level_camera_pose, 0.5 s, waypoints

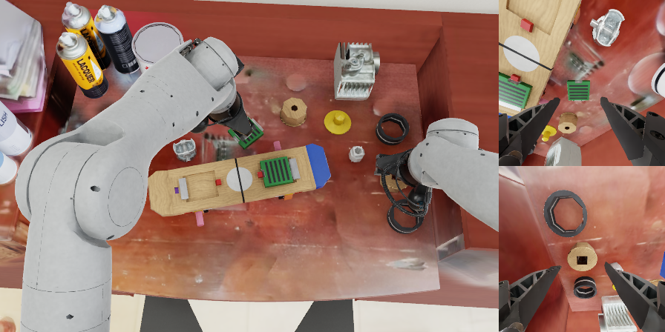R 322 897 346, 5 96 26, -99 0 16, 81. L -33 879 458, 17 97 15, -66 0 75, 75. Camera 972, 0 93 38, 100 0 0
R580724336505596526401500516081 L492720365517597515434500575075

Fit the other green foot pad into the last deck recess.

R580724336505596526401500516080 L494730366517597515434500576076
